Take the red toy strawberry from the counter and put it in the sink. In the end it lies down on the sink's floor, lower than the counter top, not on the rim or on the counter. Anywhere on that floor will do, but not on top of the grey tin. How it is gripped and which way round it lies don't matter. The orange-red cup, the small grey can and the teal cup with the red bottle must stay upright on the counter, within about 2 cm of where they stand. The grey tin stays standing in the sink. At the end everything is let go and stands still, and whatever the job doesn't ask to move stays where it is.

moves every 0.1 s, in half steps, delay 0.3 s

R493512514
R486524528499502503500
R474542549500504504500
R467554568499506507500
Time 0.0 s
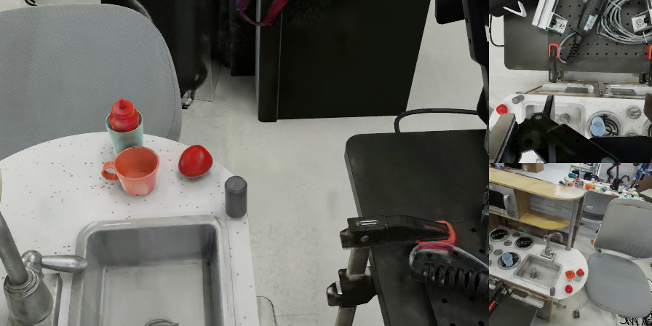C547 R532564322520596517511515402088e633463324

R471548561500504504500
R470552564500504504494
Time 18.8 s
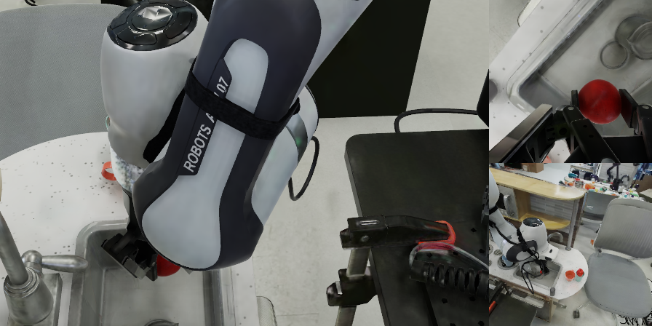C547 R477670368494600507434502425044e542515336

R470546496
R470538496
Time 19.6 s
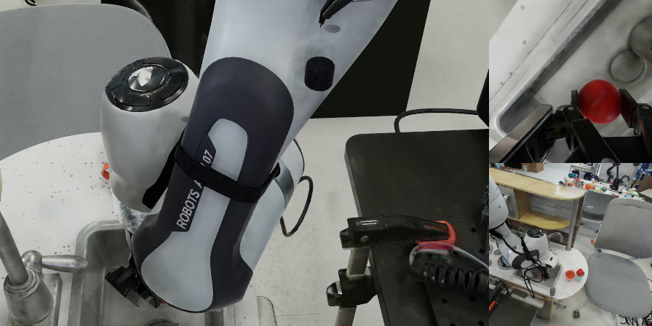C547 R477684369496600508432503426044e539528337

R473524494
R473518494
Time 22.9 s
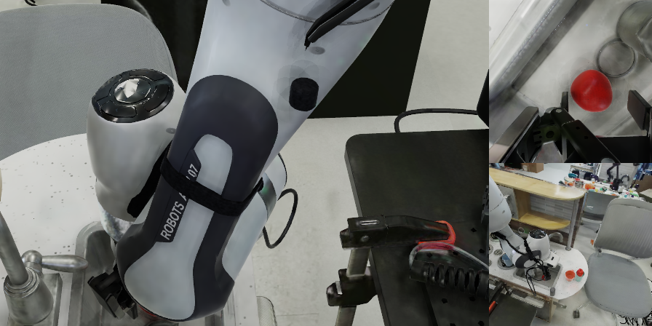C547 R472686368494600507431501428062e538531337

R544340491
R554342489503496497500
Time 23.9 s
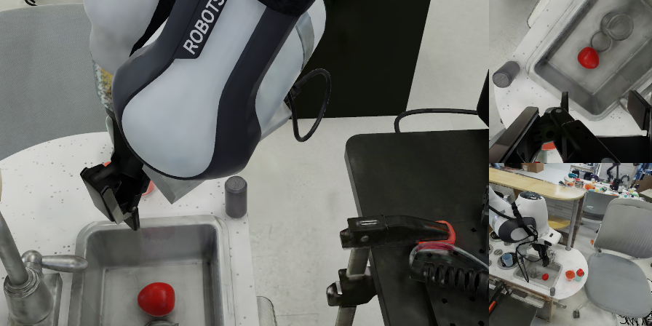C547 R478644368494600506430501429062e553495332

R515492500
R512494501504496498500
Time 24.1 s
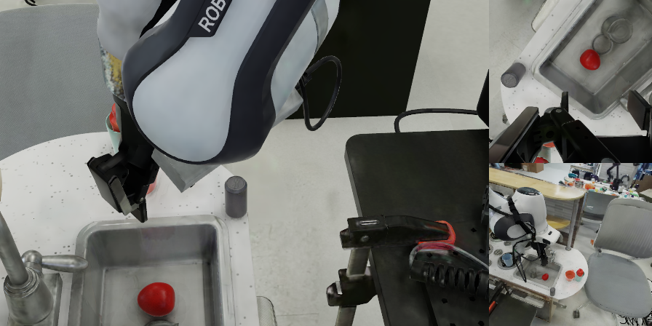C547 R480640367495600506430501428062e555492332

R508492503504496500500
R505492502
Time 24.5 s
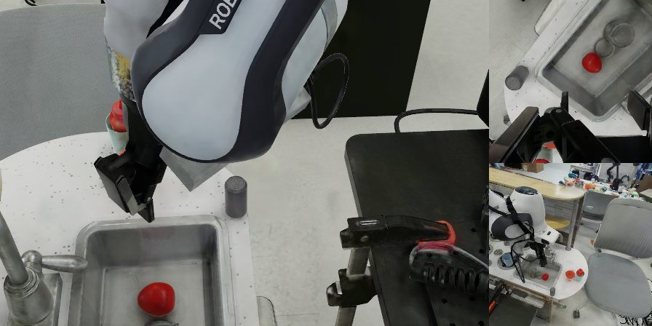C547 R482640367495600506431501428062e556491332

hold
hold
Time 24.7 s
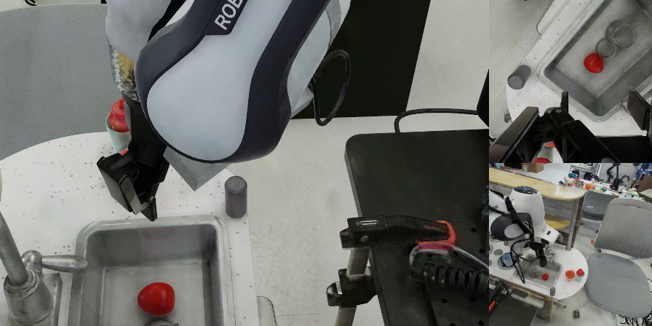C547 R482640367496600507431502427062e556490331

R496502502
R496502502
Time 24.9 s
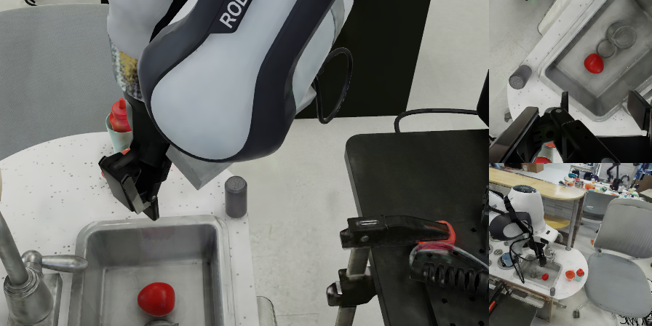C547 R483639367496600507432502427062e557490331

R496502502
R496502502
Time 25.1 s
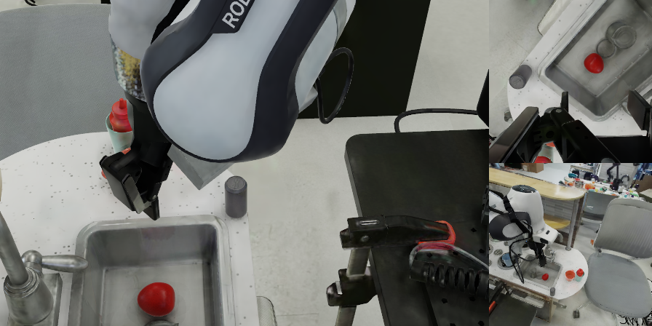C547 R483639367495600507432502427062e557490331

hold
hold
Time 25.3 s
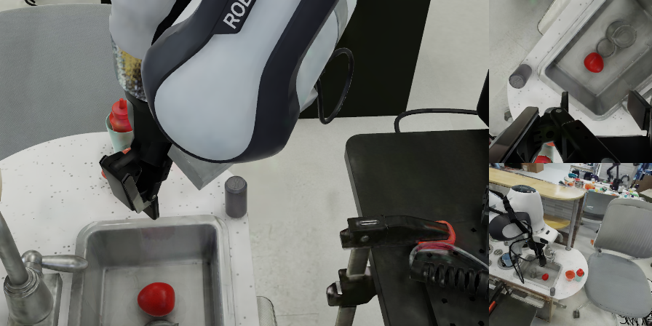C547 R483639367495600508432502427062e557490331

hold
hold
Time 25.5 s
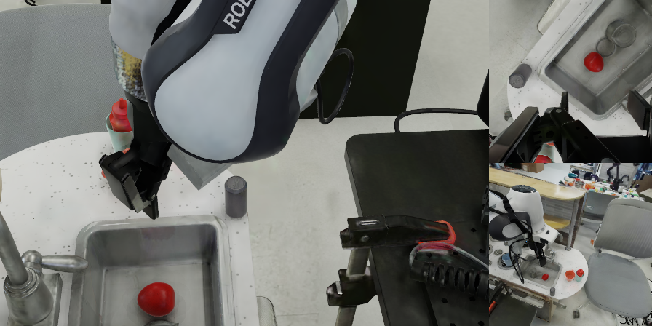C547 R482639367495600508431502427062e557490331

hold
hold
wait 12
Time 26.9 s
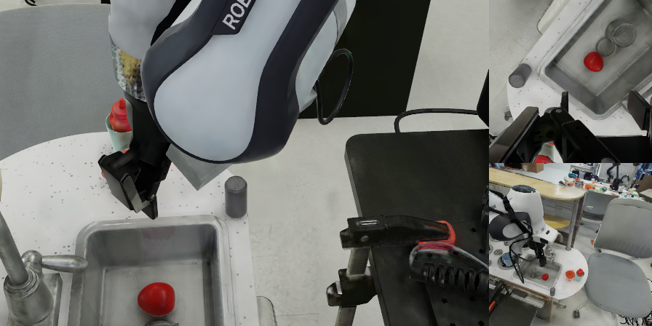C547 R482639367495600508431502427062e557490331

hold
hold
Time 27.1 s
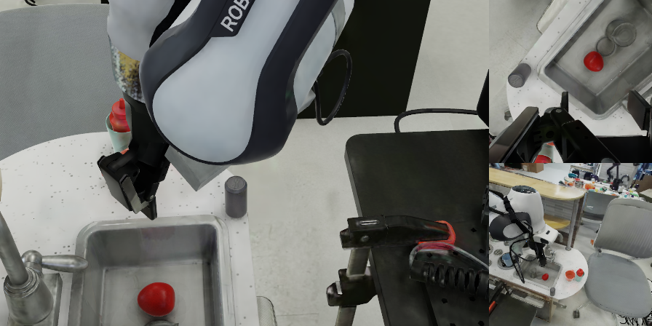C547 R482639367495600508431502427062e557490331

done
